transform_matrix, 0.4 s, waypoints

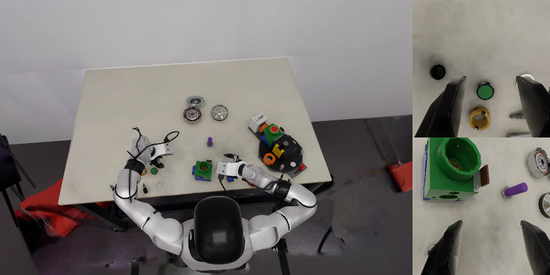R 307 -62 115, 56 57 -60, 81 -22 55, 60. L 333 201 101, 4 -27 -96, -99 -16 0, 47. Camera -100 35 1049, 49 -3 -87, -5 -100 0
right matrix: -0.185 0.806 0.562 0.307 0.791 -0.217 0.572 -0.062 0.583 0.550 -0.598 0.115; gripper: 0.060
left matrix: 0.152 -0.987 0.041 0.333 -0.951 -0.158 -0.267 0.201 0.271 0.002 -0.963 0.101; gripper: 0.047

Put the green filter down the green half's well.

right matrix: -0.186 0.806 0.562 0.307 0.791 -0.217 0.572 -0.062 0.583 0.551 -0.597 0.115
left matrix: 0.241 -0.969 0.060 0.326 -0.935 -0.248 -0.255 0.256 0.262 0.005 -0.965 0.075; gripper: 0.048
